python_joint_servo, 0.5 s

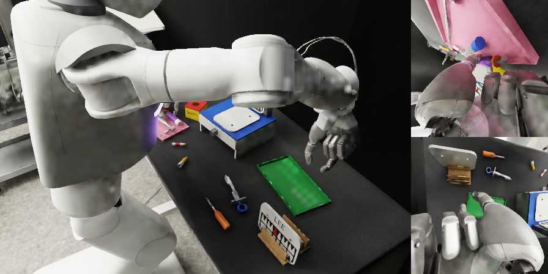R joints 114 -43 -46 66 -46 52 -36, 453 -396 203, -64 -11 -76, -63 63 45, 31, tips -50 -74 197, -48 -114 197, -30 -74 98, -9 -79 96, 11 -86 85. L joints 73 -61 -47 86 -70 -50 17, 323 252 20, 13 -56 -82, 99 9 9, 21, tips -48 80 195, -49 112 197, -25 80 101, -5 81 94, 14 86 83. Camera -126 -782 819, 40 66 -63, 86 -52 0
right.servo_j([1.992, -0.744, -0.797, 1.153, -0.801, 0.909, -0.622])
right.gripper.move(0.031)
right.move_thumb(-0.050, -0.074, 0.197)
right.move_index(-0.048, -0.114, 0.197)
right.move_middle(-0.030, -0.074, 0.098)
right.move_ring(-0.009, -0.079, 0.096)
right.move_little(0.011, -0.086, 0.085)
left.servo_j([1.276, -1.066, -0.816, 1.497, -1.219, -0.880, 0.288])
left.gripper.move(0.021)
left.move_thumb(-0.048, 0.080, 0.195)
left.move_index(-0.049, 0.112, 0.197)
left.move_middle(-0.025, 0.080, 0.101)
left.move_ring(-0.005, 0.081, 0.094)
left.move_little(0.014, 0.086, 0.083)

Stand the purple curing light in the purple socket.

left.servo_j([1.414, -1.277, -0.824, 1.752, -1.121, -0.753, 0.189])
left.gripper.move(0.000)
